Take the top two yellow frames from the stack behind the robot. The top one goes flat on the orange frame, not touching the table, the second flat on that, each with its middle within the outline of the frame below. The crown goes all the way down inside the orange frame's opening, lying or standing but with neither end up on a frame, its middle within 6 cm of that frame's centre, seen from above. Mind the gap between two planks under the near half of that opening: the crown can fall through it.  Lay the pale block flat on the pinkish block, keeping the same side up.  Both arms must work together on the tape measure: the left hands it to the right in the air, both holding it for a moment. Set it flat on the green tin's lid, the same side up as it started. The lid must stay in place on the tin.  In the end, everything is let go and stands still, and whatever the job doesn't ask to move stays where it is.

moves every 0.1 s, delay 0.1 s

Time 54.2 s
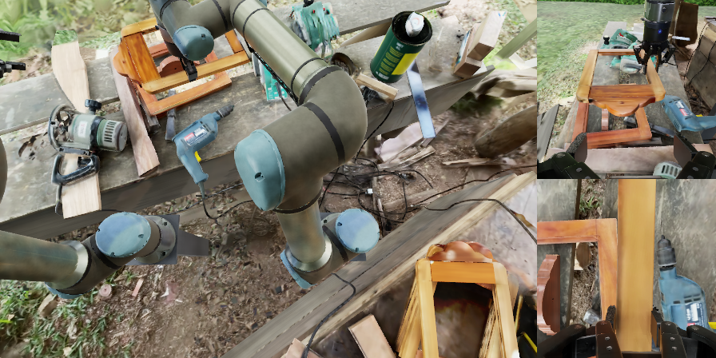C575 R437708390495600497544500410037 L349664376573562530538500408088

R460542506500496501490
R481541503
R489536502
R498520500
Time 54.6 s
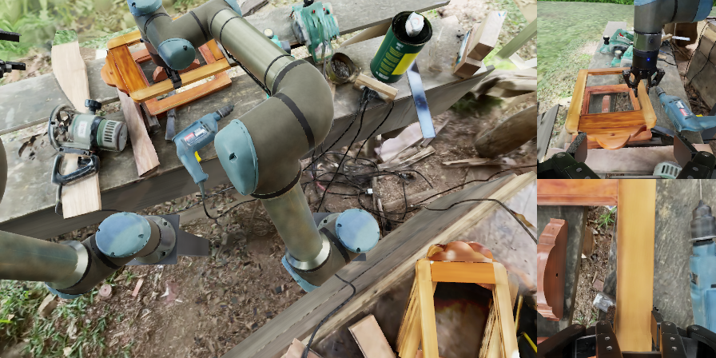C575 R423722392494600497548500412037 L349664376573562530538500408088

R499510500
R500500500
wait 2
R499509500
R499518500
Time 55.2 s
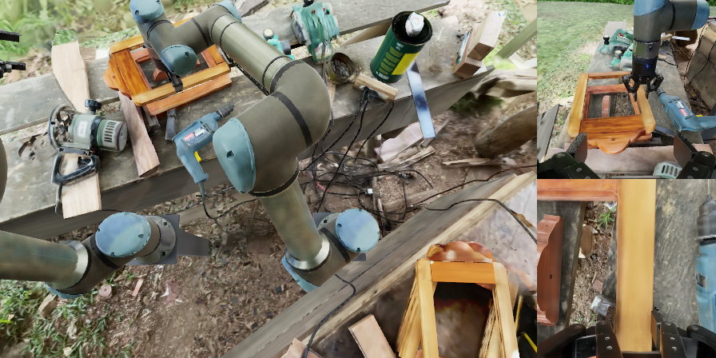C575 R423726392493600497548500412037 L349664376573562530538500408088

R499526500
R500527500
R500522500
R500516500
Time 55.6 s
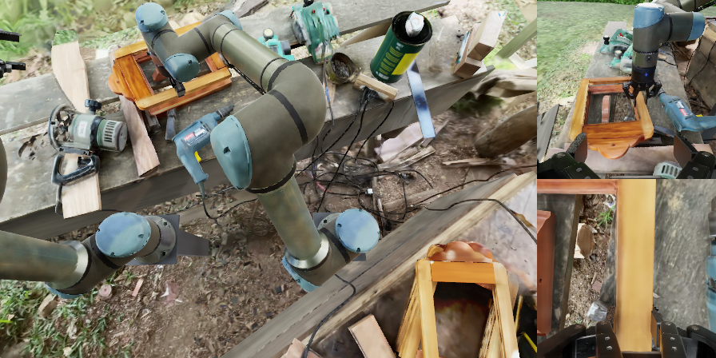C575 R423734392493600497548500412037 L349664376573562530538500408088

R500511500
R500512500
R500508500
R500504500
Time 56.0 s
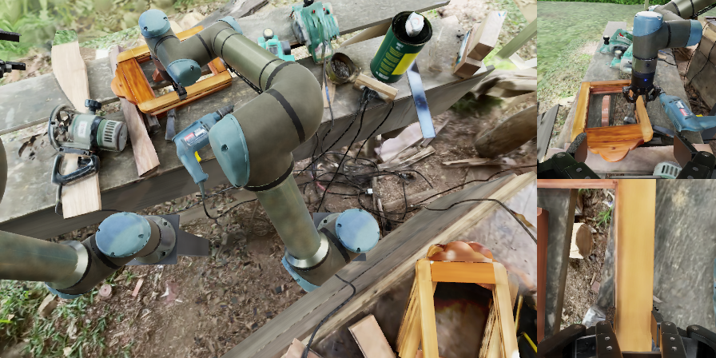C575 R423739392493600497548500412037 L349664376573562530538500408088

hold
hold
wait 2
R500500500500500500519
R500500500500500500519
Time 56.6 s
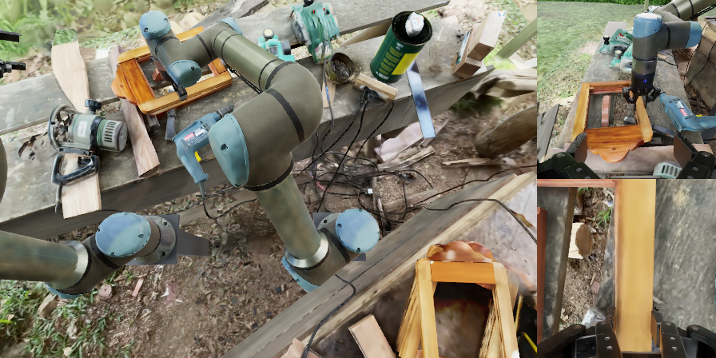C575 R423739392493600497548500412037 L349664376573562530538500408088

R500500500500500500519
R500500500500500500511
hold
hold
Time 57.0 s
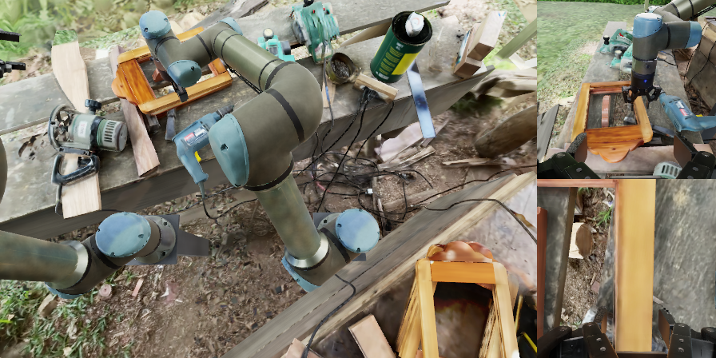C575 R423739392493600497548500412056 L349664376573562530538500408088

R500488500
R500476500
R500455500
R499443500
R506430499501501500500
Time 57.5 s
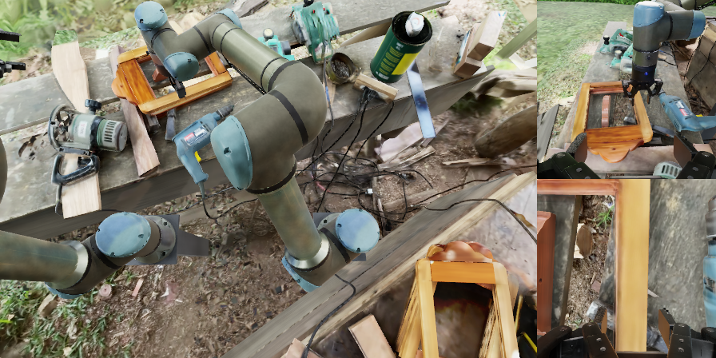C575 R423729392494600496548500412056 L349664376573562530538500408088

R512425498
R533432494501503499507
R549443493501504499507
R566461489501506498507
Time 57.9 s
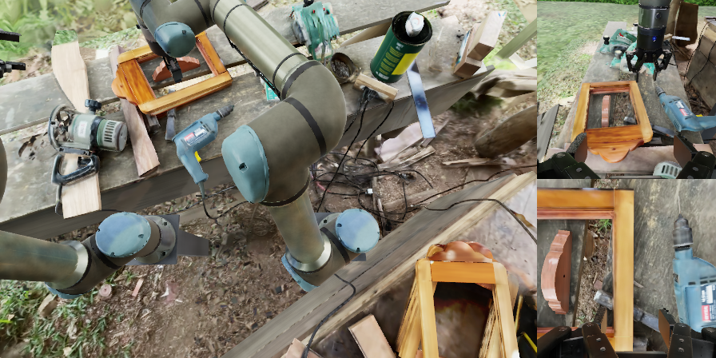C575 R430705390494600497546500411060 L349664376573562530538500408088

R572472488501507498500
R576480486500507498500
R576481486501507499500
R576482486501506498500
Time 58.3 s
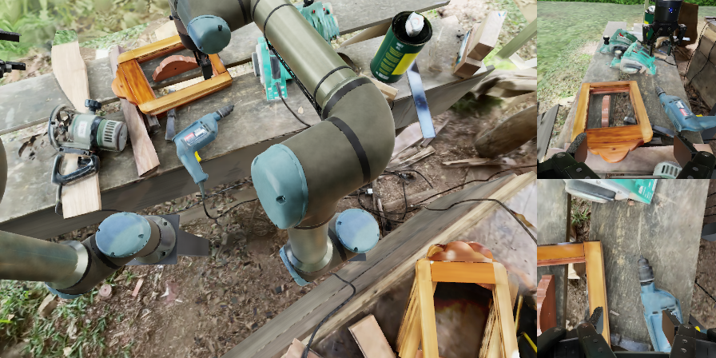C575 R456694386496600498539500408063 L349664376573562530538500408088

R576482486501507498500
R576483486500507498500
R576484484501508499500
R576486483501509499500
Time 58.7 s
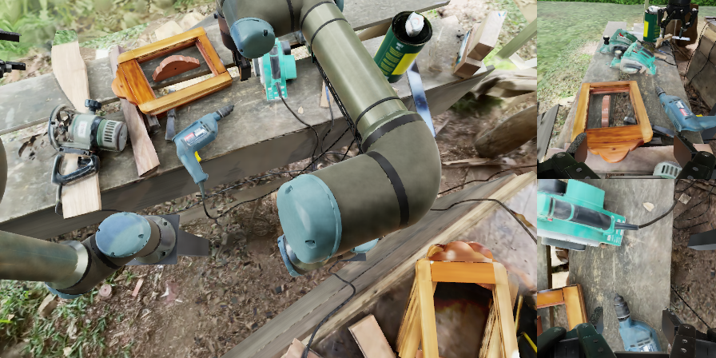C575 R484688380498600499530499405063 L349664376573562530538500408088

R576487482501509499500
R575489481500510499500
R575490480500510499500
R575492478500512499500
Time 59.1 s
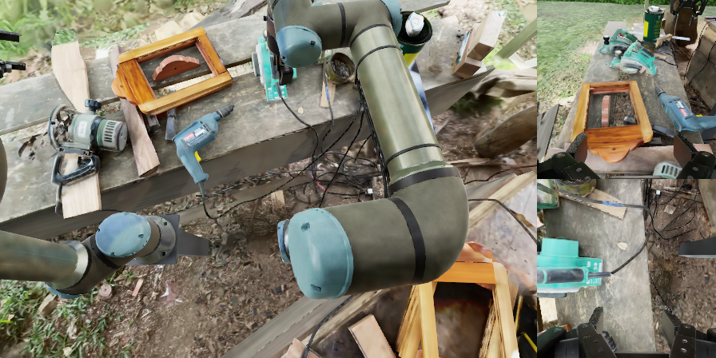C575 R512684374499600500519500402063 L349664376573562530538500408088

R576493477500512499500
R575495476500513499500
R575496475500513500500
R573497472500514500500
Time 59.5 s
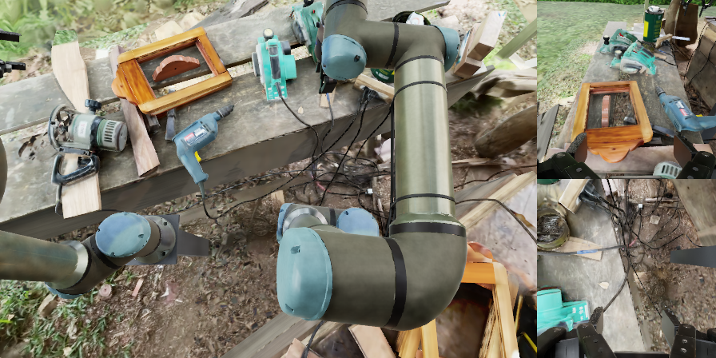C575 R540682366500600500503500400063 L349664376573562530538500408088

R572497470500514500500
R570497467500515500500
R570498464500515500500
R568498460501516500500
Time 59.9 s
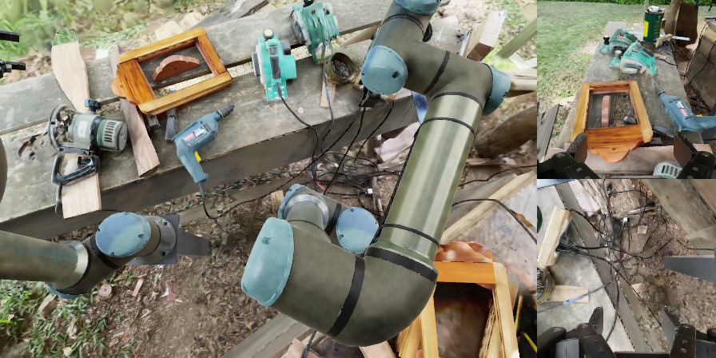C575 R567681355500600500484500401063 L349664376573562530538500408088

R566499458501516500500
R564499455500517500500
R562500454500518500500
R560500451500519500500
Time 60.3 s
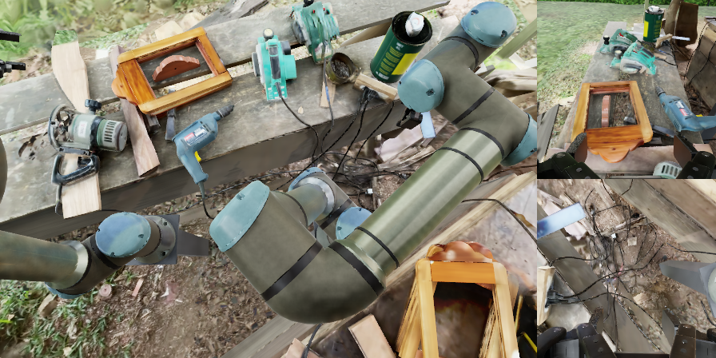C575 R591680339500600500464500407063 L349664376573562530538500408088

R559500449500519500500
R556500446500518500500
R553501443500519500500
R547501438500519500500
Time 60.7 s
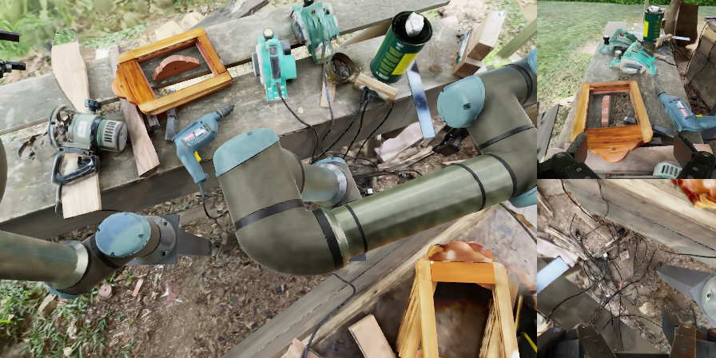C575 R613680320500600500443500418063 L349664376573562530538500408088

R542502435500520500500
R534503430500520500500
R529503428500520500500
R520503425500519500500
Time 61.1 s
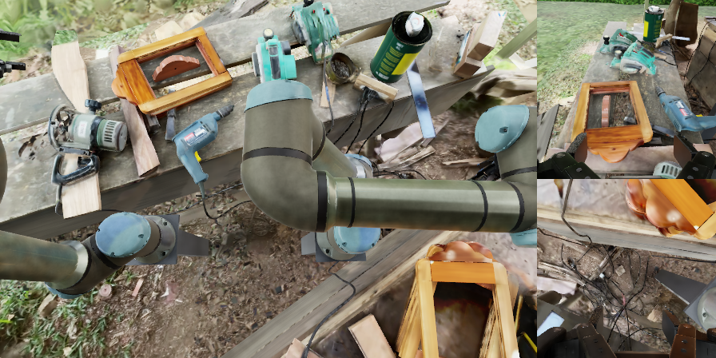C575 R628681296500600500424500435063 L349664376573562530538500408088

R515504424500519500500
R506506423500520500500
R502507423500520500500
R493509423500520500500
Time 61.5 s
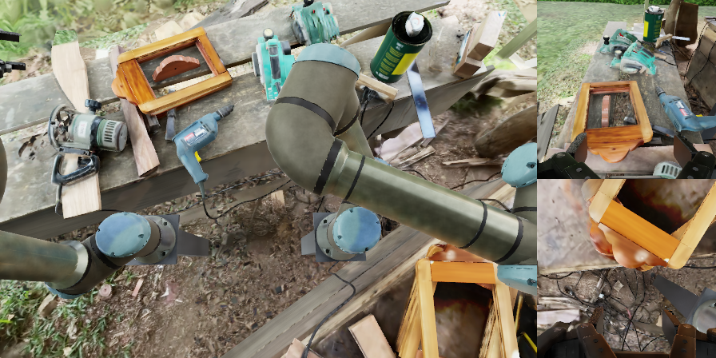C575 R634682268500600500410500457063 L349664376573562530538500408088

R487510424500520500500
R478512427500520500500
R473513429500519500500
R471513435500518500500
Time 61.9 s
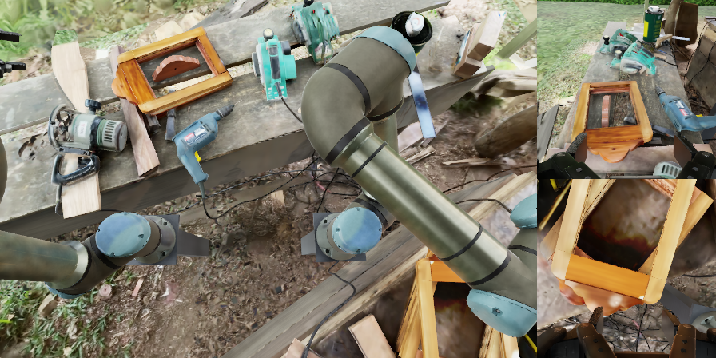C575 R628686240500600500402500481063 L349664376573562530538500408088

R471512441500516500500
R477510456500512500500
R482508466500509500500
R491505483500505500500
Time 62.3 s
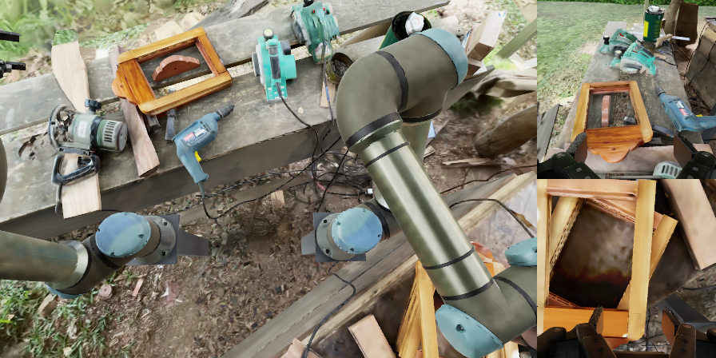C575 R619690220500600500400500500063 L349664376573562530538500408088

R496502492
hold
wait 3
R497511498
R493522496
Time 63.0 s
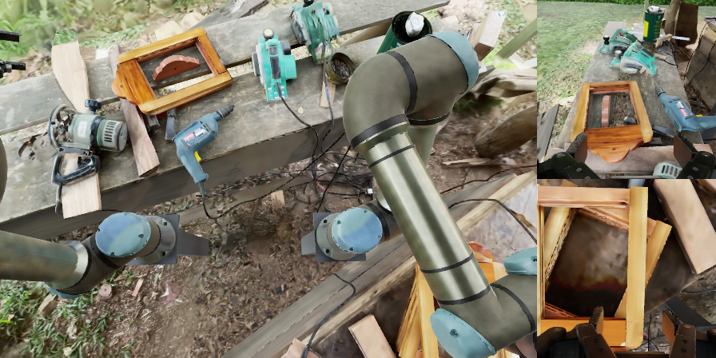C575 R617692216500600500400500503063 L349664376573562530538500408088

R490541495
R490550494500501500500
R493560496
R496562498
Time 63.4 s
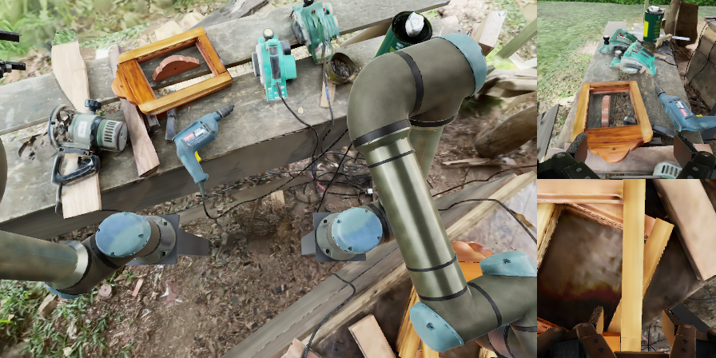C575 R614706214500600500400500504063 L349664376573562530538500408088

R499555501
R499547501
R500532501
R500524501
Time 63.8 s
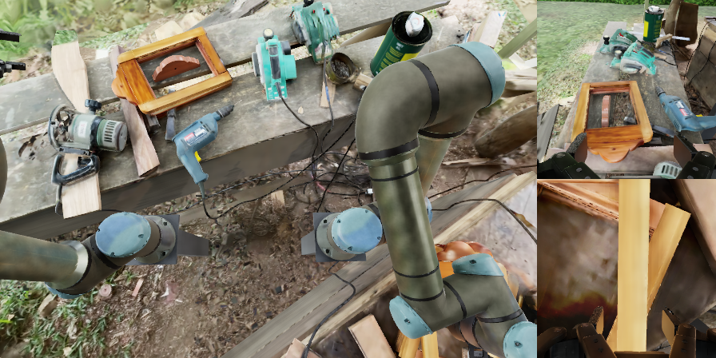C575 R614725214500600500400500504063 L349664376573562530538500408088

R500517500
R500517501
R500510501
R500504501
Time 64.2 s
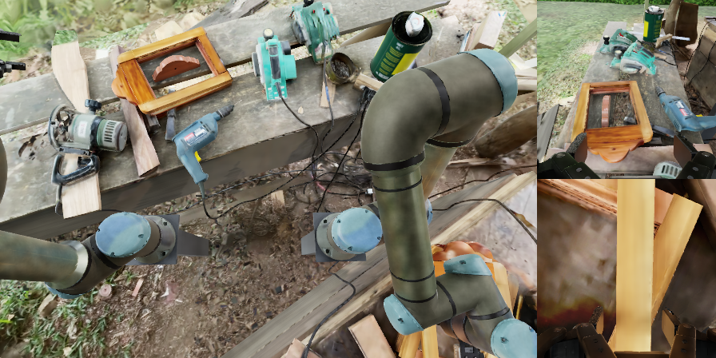C575 R614732214500600500400500504063 L349664376573562530538500408088

hold
hold
R500500500500500500460
R500500500500500500460
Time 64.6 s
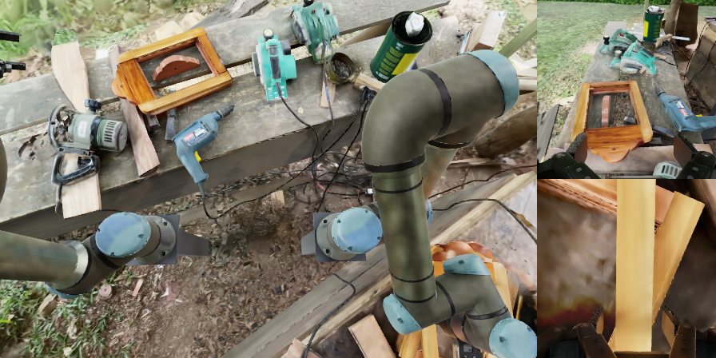C575 R614733214500600500400500504063 L349664376573562530538500408088

R500500500500500500460
R500500500500500500460
R499500500500500500464
R499500500500500500463
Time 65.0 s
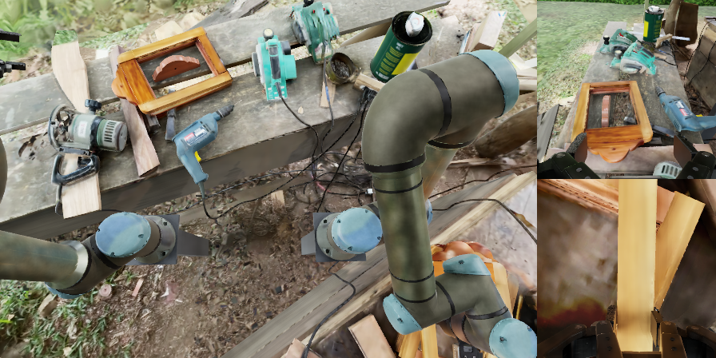C575 R614732214500600500400500504037 L349664376573562530538500408088

R500500500500500500463
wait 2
R500488500
R500476500
R500455499
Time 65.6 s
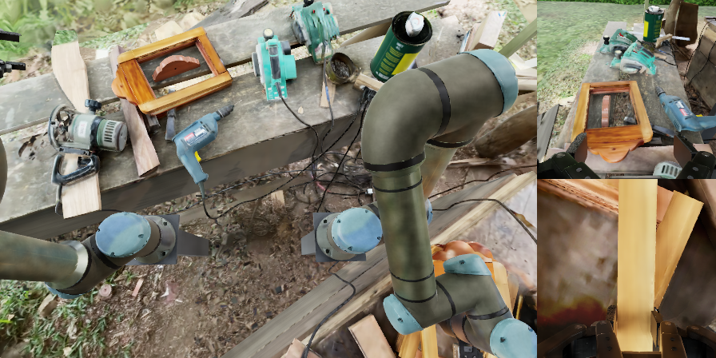C575 R613730214500600500400500504037 L349664376573562530538500408088

R500444499
R502430501
R504425504500499500490
R516429519500494500490
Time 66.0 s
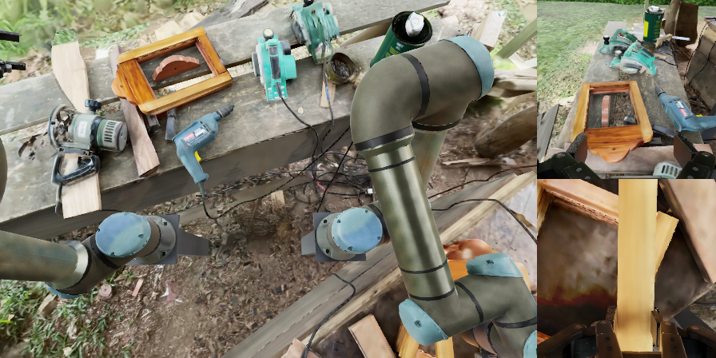C575 R614709215500600500400500504037 L349664376573562530538500408088

R525437532500490500490
R537456548500485500490
R542467554499484500490
R543478563500482500490
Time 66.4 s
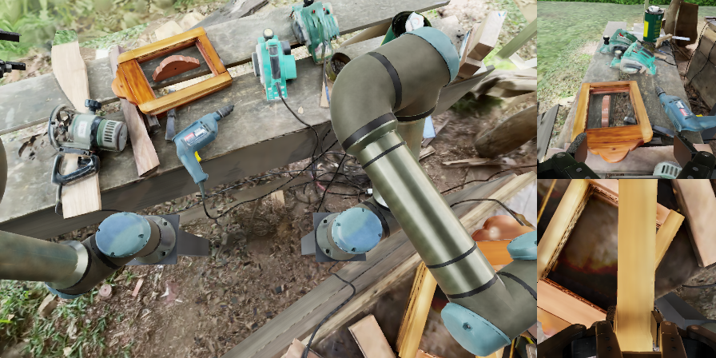C575 R623688227500600501400500490037 L349664376573562530538500408088

R539480565500482500490
R530484569500481500490
R524487573500481499490
R512491576500481499490
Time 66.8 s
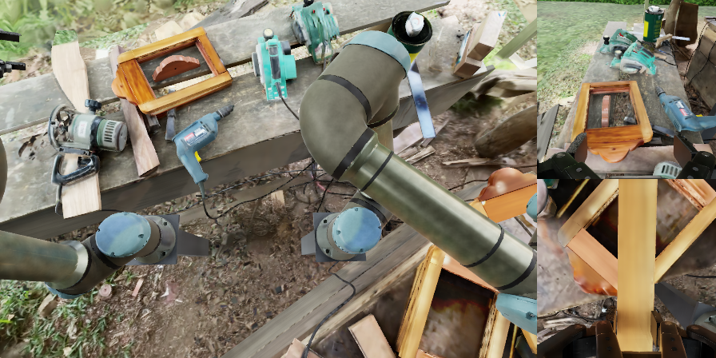C575 R637682252500600500406500467037 L349664376573562530538500408088

R505494578500481500490
R496496578500482500490
R492497577500482500490
R484499576500482500490
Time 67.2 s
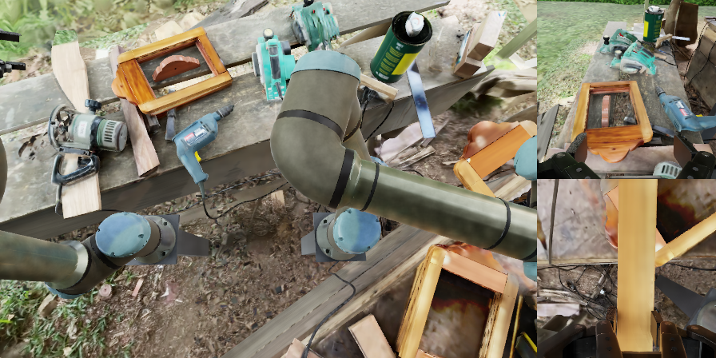C575 R638680281500600500416500445037 L349664376573562530538500408088

R479499576500481500490
R470499572500482499490
R464499569500482499490
R456499564500482499490
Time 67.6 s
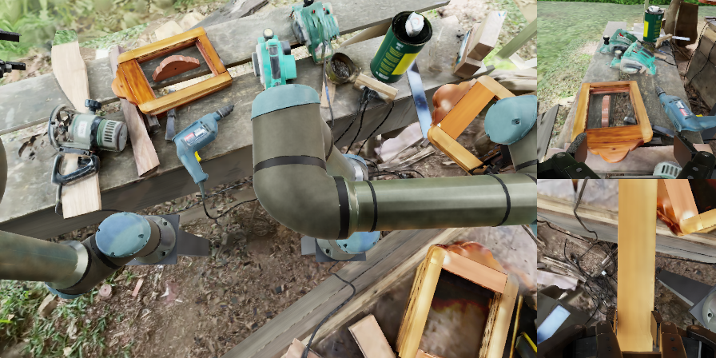C575 R629680308500600500431500427037 L349664376573562530538500408088

R451499561500481500490
R446499555500482500490
R442500553500483500490
R440499551500483500490
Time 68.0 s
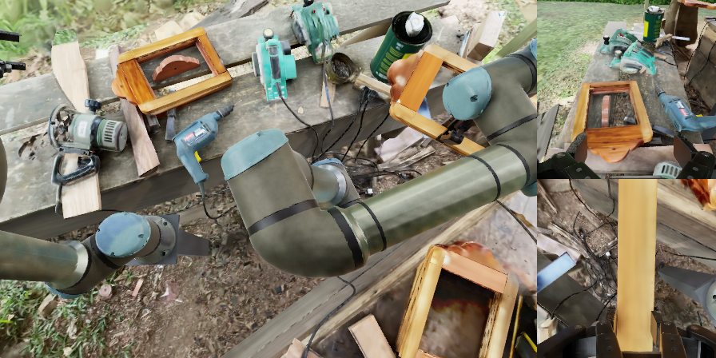C575 R610680330500600500450500413037 L349664376573562530538500408088

R440499550500483500490
R439499548500483500490
R437500546501484500490
R434501543501484500490
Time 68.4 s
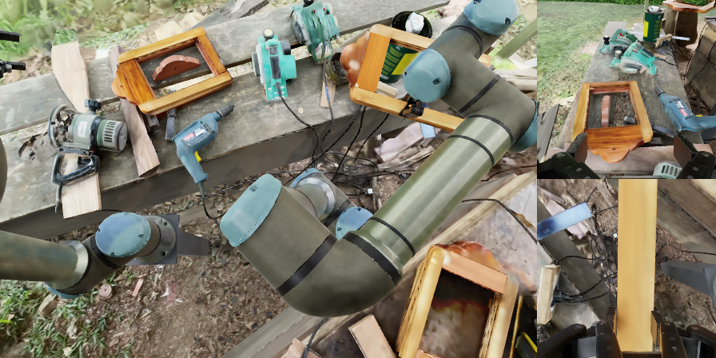C575 R587680348500600500470499405037 L349664376573562530538500408088

R432501540501485500490
R430501537500485499490
R430501535500486499490
R428502531500486500490
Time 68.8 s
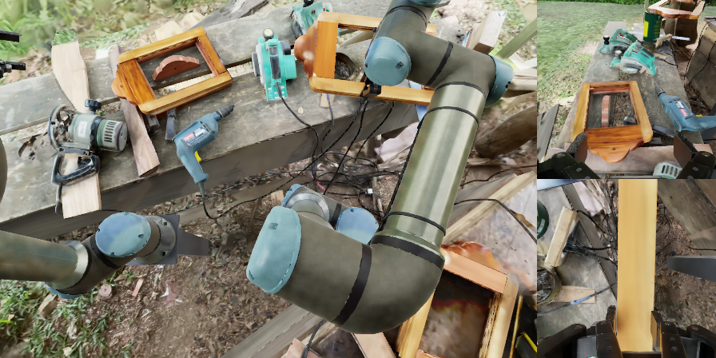C575 R562681362500600500490500401037 L349664376573562530538500408088

R427503528500487500490
R425503525500487500490
R425504523501487500490
R425506521501488501490
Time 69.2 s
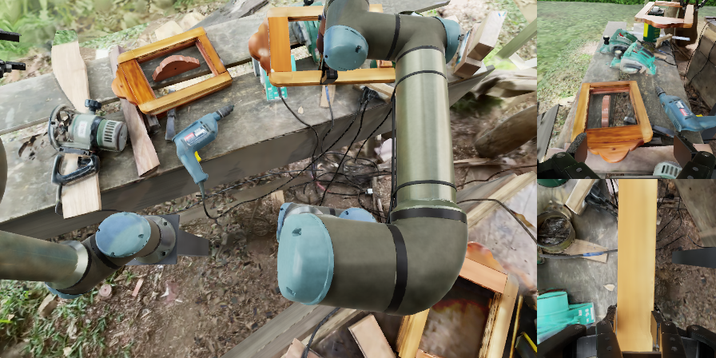C575 R534682372500600499507499400037 L349664376573562530538500408088

R424508520500489501490
R424510519500490501490
R423511518500490501490
R424513516500491501490
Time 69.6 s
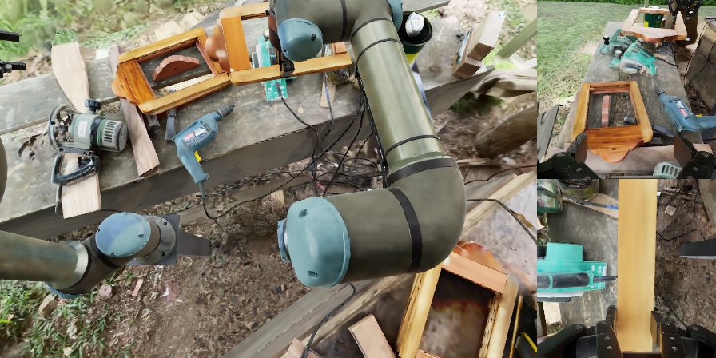C575 R507685379499600500521500402037 L349664376573562530538500408088

R423514516500491502490
R424517514500492502490
R424519513500492503490
R424521511500493502490
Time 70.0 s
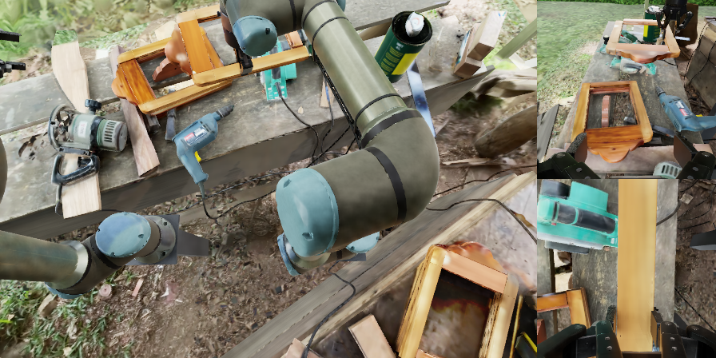C575 R479691384497600499532500405037 L349664376573562530538500408088

R424521510500493502490
R424521510500493502490
R424521510500493503490
R425523510500493503490
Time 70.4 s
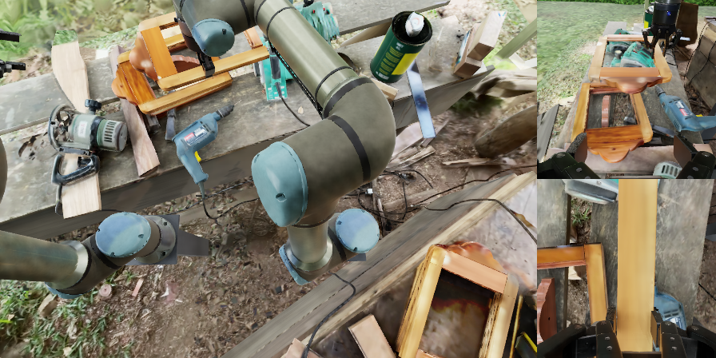C575 R451699388495600498540501408037 L349664376573562530538500408088

R427524510500494503490
R444533508499495502490
R459540506499497501490
R480541502
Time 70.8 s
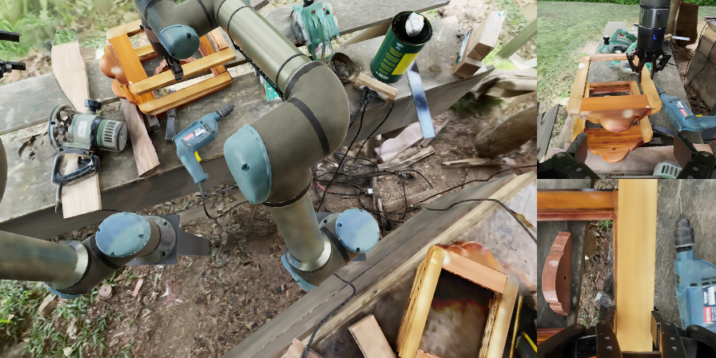C575 R427710391492600497547501412037 L349664376573562530538500408088

R488535501
R497520500
R498509500
hold
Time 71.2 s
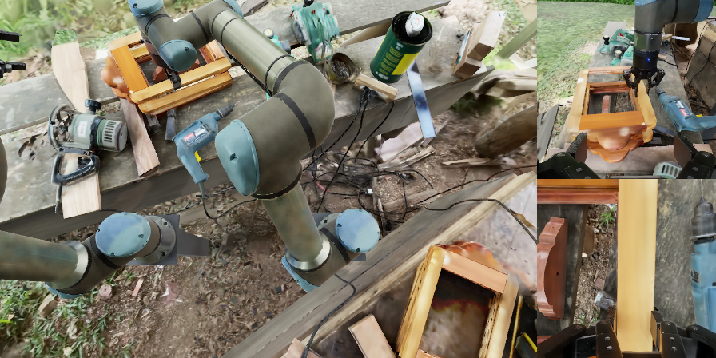C575 R423721392492600497547501412037 L349664376573562530538500408088

hold
R499509500
R499519500
R500526499
R500526499
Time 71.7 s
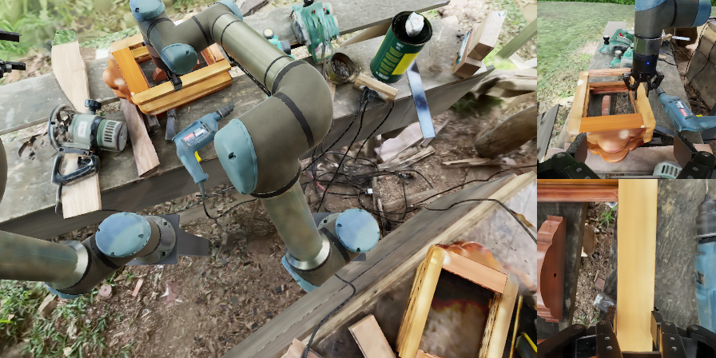C575 R423725392492600497547501412037 L349664376573562530538500408088

R500520499
R500515499
R500511500
R500512500
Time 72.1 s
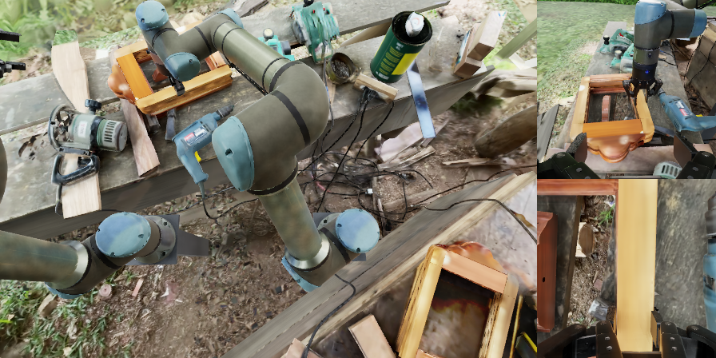C575 R423731392492600497547501412037 L349664376573562530538500408088

R500508500
R500504499
hold
hold
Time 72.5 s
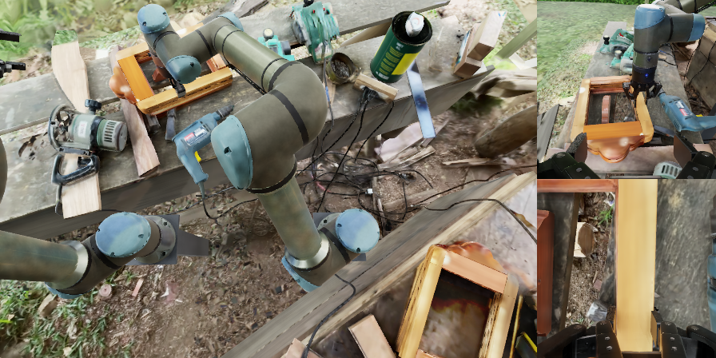C575 R423734392492600497547501412037 L349664376573562530538500408088

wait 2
R500500500500499501519
R500500500500499501519
R500499500500500500519
R501498501501501500512
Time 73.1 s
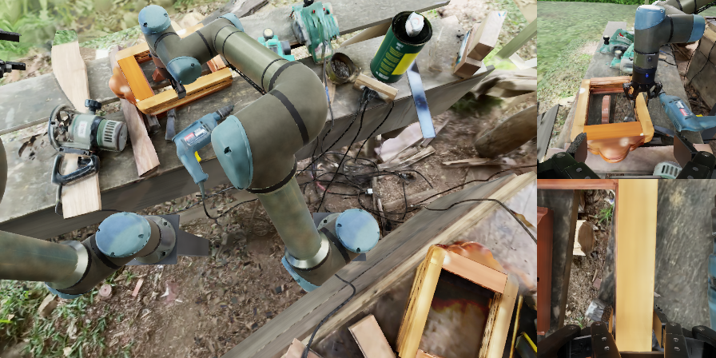C575 R423734391491600497548501412050 L349664376573562530538500408088

hold
hold
hold
hold
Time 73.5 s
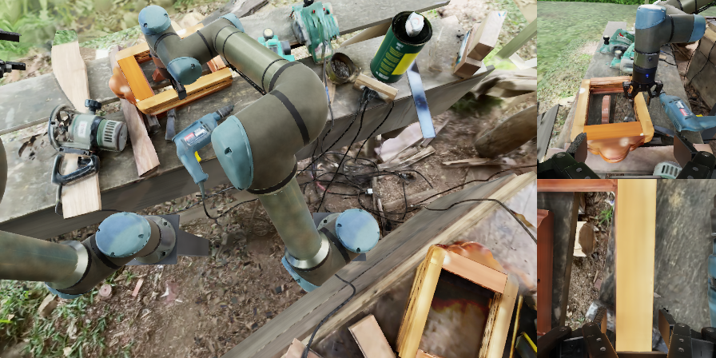C575 R423734391491600498548502412057 L349664376573562530538500408088

hold
R500489500
R500478500
R500460500
R500450500
R506438495500500500531
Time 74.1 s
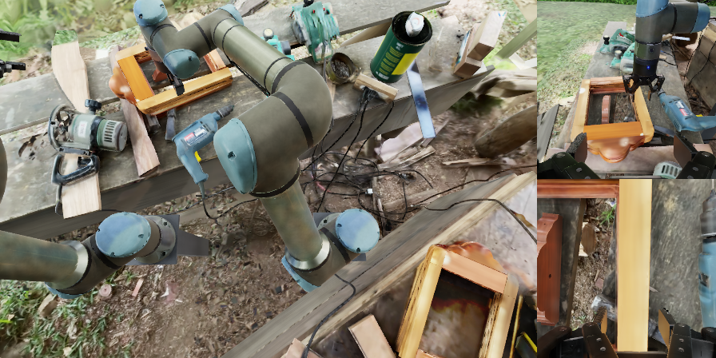C575 R423724391491600498548502412057 L349664376573562530538500408088

R511433490500500500531
R518437484500500500529
R520446482500500500515
R519461483
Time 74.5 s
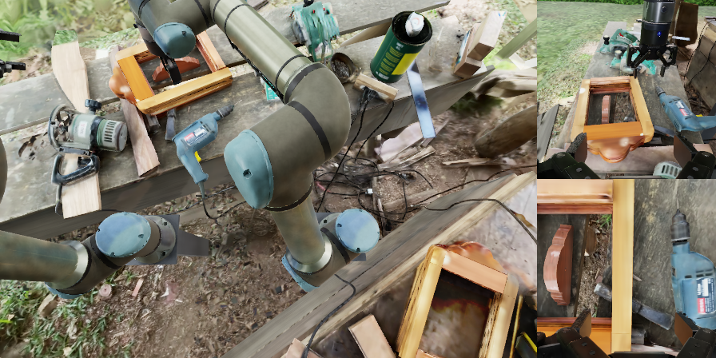C575 R427701387491600498548502412087 L349664376573562530538500408088

R516471487
R509486493
R504495497
hold
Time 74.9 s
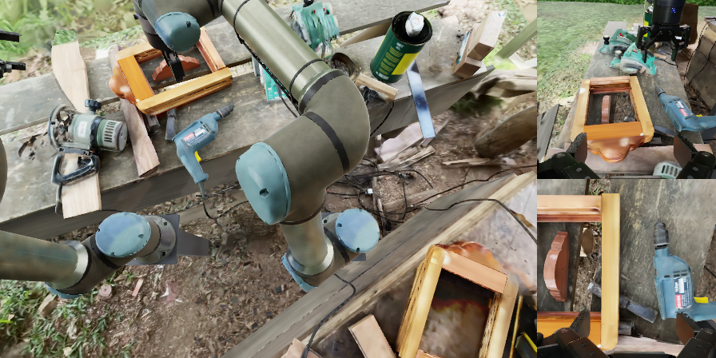C575 R432691383491600498548502412088 L349664376573562530538500408088

R501502500
hold
hold
hold
hold
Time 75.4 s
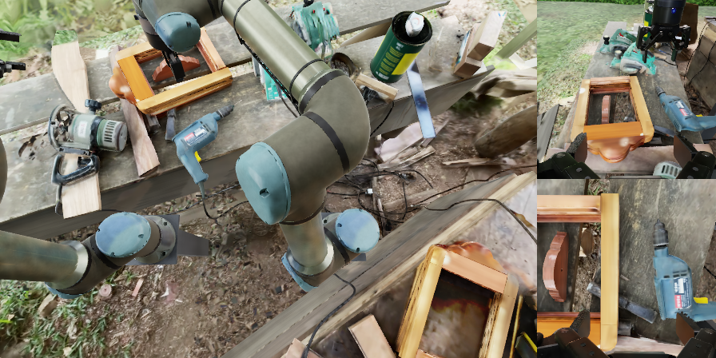C575 R432691383491600498548502412088 L349664376573562530538500408088

hold
hold
hold
hold
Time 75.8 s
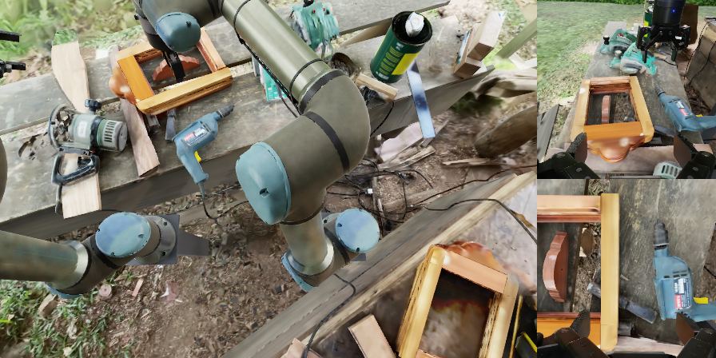C575 R432691383491600498548502412088 L349664376573562530538500408088

hold
hold
hold
hold
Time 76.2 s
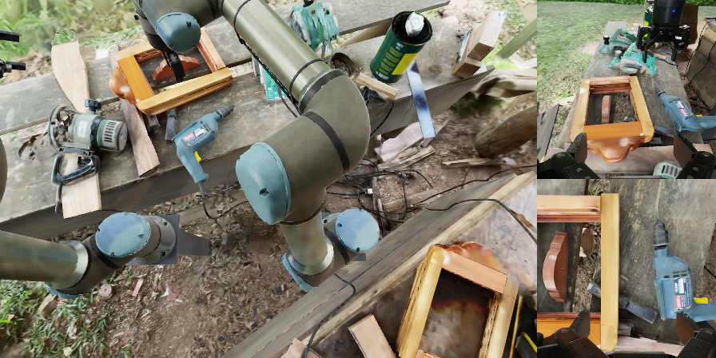C575 R432691383491600498548502412088 L349664376573562530538500408088

hold
hold
hold
hold
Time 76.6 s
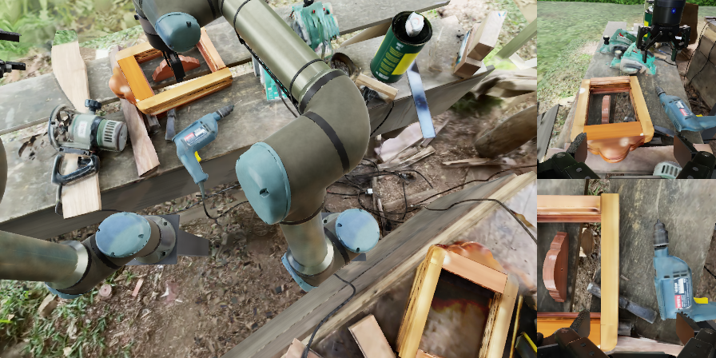C575 R432691383491600498548502412088 L349664376573562530538500408088

done
